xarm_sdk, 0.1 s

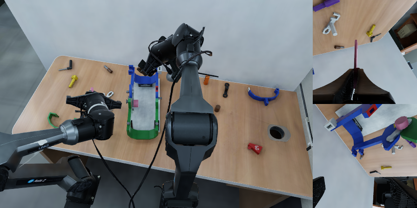R 378 14 239, 33 54 -78, -92 37 -14, 90. L 248 183 174, 72 50 -48, -34 86 39, 7. Camera -178 -117 807, 56 11 -82, 20 -98 1
right.set_servo_cartesian([378.0, 14.4, 239.4, -170.0, 38.0, -105.8])
right.set_gripper_position(837)
left.set_servo_cartesian([247.8, 182.9, 173.9, 141.4, 51.8, 169.6])
left.set_gripper_position(68)

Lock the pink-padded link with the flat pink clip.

right.set_servo_cartesian([378.0, 14.2, 239.3, -169.9, 38.0, -105.7])
right.set_gripper_position(843)
left.set_servo_cartesian([265.2, 172.1, 163.8, 149.4, 53.3, 176.3])
left.set_gripper_position(0)
